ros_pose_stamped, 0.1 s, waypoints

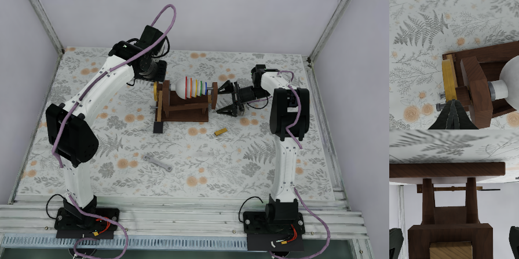R 444 -129 69, -5 92 -40, -100 -6 0, 89. L 441 103 223, 52 -8 -85, -16 -99 0, 0. Camera -188 -18 956, 49 -2 -87, 1 -100 3
right_pose: {position: {x: 0.4437, y: -0.1292, z: 0.0685}, orientation: {x: -0.606, y: 0.575, z: 0.400, w: 0.376}}
right_gripper: {position: 0.0889}
left_pose: {position: {x: 0.4415, y: 0.1030, z: 0.2233}, orientation: {x: 0.958, y: -0.078, z: 0.276, w: 0.021}}
left_gripper: {position: 0.0000}

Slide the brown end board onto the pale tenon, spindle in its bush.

right_pose: {position: {x: 0.4471, y: -0.1373, z: 0.0793}, orientation: {x: -0.601, y: 0.581, z: 0.389, w: 0.388}}
right_gripper: {position: 0.0487}
left_pose: {position: {x: 0.4412, y: 0.1022, z: 0.2234}, orientation: {x: 0.957, y: -0.077, z: 0.277, w: 0.018}}
